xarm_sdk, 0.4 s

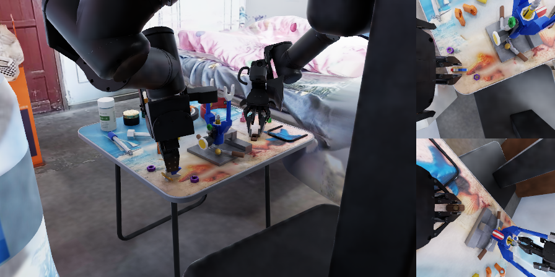R 345 -151 18, -40 54 -74, 81 59 0, 19. L 305 198 47, -4 -10 -99, -92 39 -1, 22. Camera -349 657 461, 69 -61 -40, -66 -75 0
right.set_servo_cartesian([344.9, -151.3, 17.8, -179.9, -41.9, 126.3])
right.set_gripper_position(153)
left.set_servo_cartesian([304.8, 197.9, 46.9, -179.7, -6.1, -113.1])
left.set_gripper_position(182)

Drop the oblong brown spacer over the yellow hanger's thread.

right.set_servo_cartesian([344.6, -151.4, 17.8, -179.9, -41.9, 126.3])
right.set_gripper_position(0)
left.set_servo_cartesian([305.2, 196.6, 39.3, -179.5, -6.0, -113.1])
left.set_gripper_position(180)
